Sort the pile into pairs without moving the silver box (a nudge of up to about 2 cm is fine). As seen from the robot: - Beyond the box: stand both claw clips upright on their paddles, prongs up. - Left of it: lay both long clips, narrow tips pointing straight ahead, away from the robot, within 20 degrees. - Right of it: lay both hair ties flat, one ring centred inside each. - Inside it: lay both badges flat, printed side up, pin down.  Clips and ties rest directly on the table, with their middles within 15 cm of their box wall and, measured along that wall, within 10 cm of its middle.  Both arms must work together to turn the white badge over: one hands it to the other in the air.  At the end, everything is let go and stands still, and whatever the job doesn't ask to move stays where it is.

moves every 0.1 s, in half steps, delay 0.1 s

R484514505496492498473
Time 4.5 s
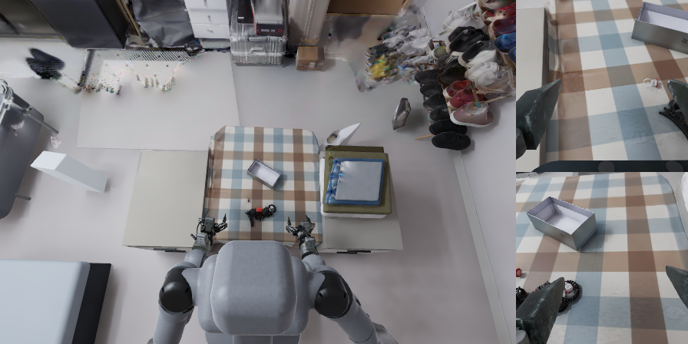C570 R559824307490558581599502511089e612743177 L458822312517556581598500480088e426750167

R468528510492486494473
R455540518488480493479
R445544521488476493494
R457532522492480494500
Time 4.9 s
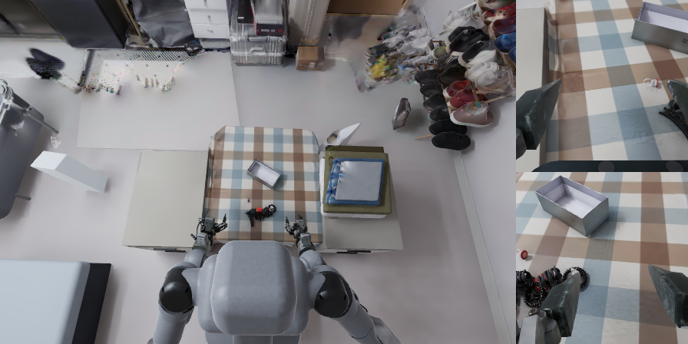C570 R553830308484564575598499521062e613747182 L458822312517556581598500480088e426750167

R457534520490480495500
R451542521488478493500
R457534520492482492500
R455534520490480495500
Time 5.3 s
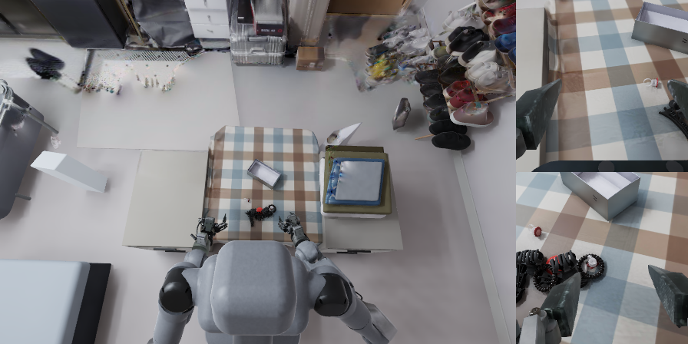C570 R544838311477571567594497535062e613755192 L458822312517556581598500480088e426750167

R447542519488476493500e504536576
R459532522492482494500
R457534520492484494500
R453544519490482495500
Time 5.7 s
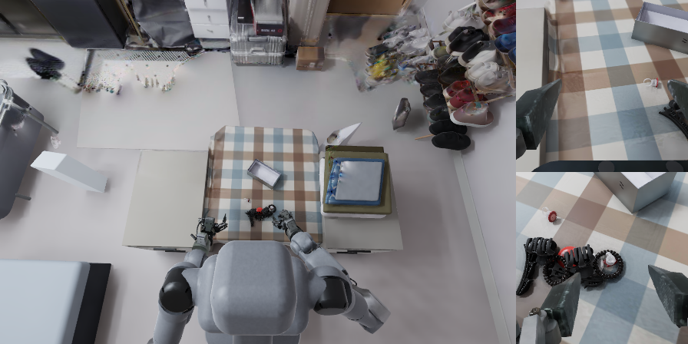C570 R536846314472577558588496548062e613761204 L458822312517556581598500480088e426750167

R451540523492484496500e492528575
R471526518496490496500e503514560
R479524511494488494500
R478526507492486494500
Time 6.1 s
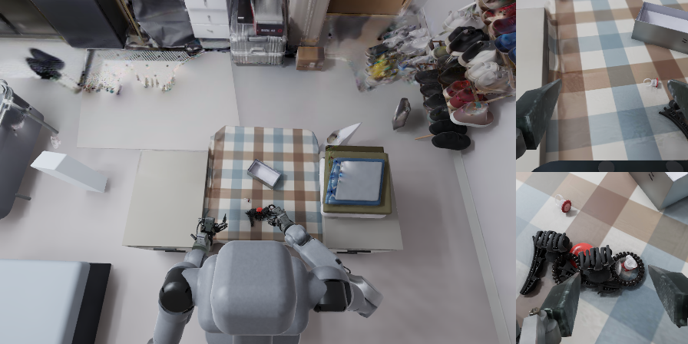C570 R528853316469581550583497556062e611766215 L458822312517556581598500480088e426750167

R479522513494488496500
R483518511496490496500e509500556
R486516509496490496500e513494553
R494510508498492496500
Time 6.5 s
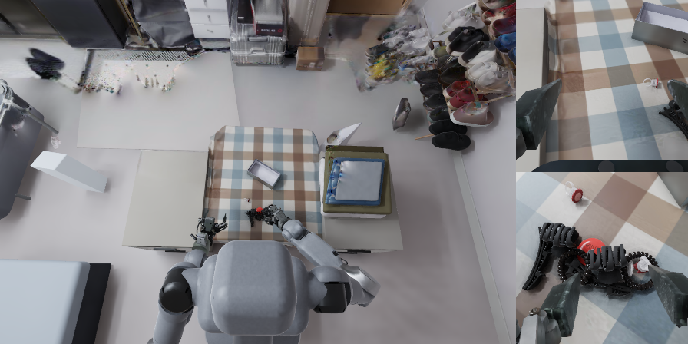C570 R524857318467584544578498563062e611767223 L458822312517556581598500480088e426750167

R496510506498494498500
R496514502496494498500
R498514504496492496500e512488545
R496514504496492496500e515486553
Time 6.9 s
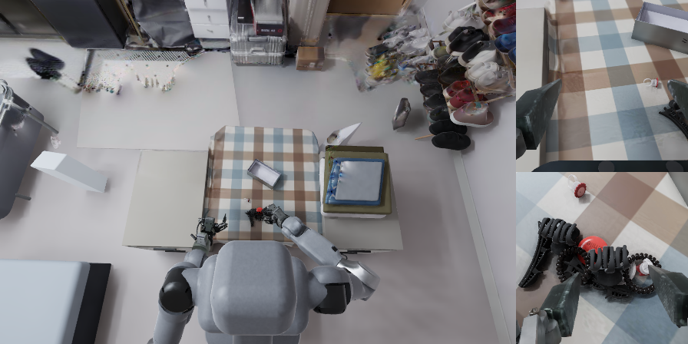C570 R523859318467585540575498566062e612767229 L458822312517556581598500480088e426750167

R502508506498494496500
R502504504
hold
hold
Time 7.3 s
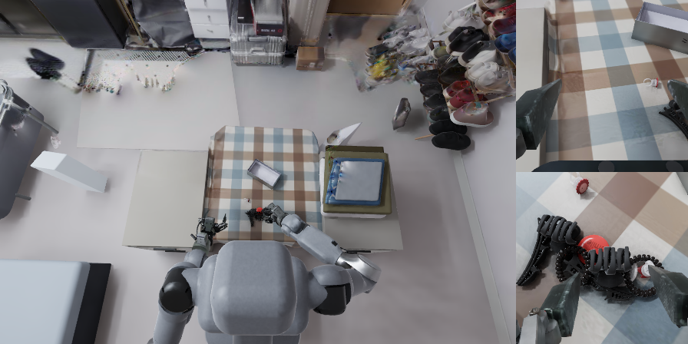C570 R523861319467586538573498568062e614765235 L458822312517556581598500480088e426750167

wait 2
R492512506500504500500
R485524511500508500500
R479530513
R483530515e488506533
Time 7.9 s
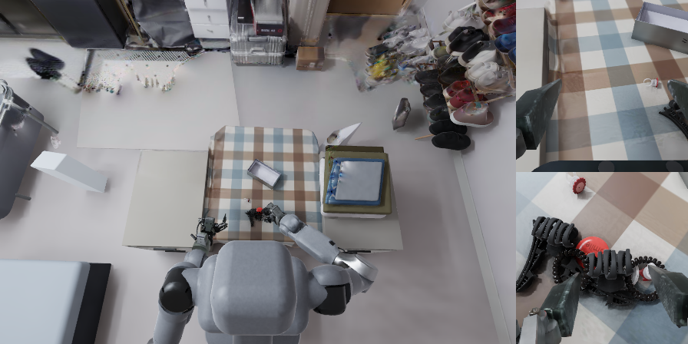C570 R522864320468587539575498566062e611767236 L458822312517556581598500480088e426750167

R491522513e500496538
R499512512
R500506504502500500470
R500502500500500500470
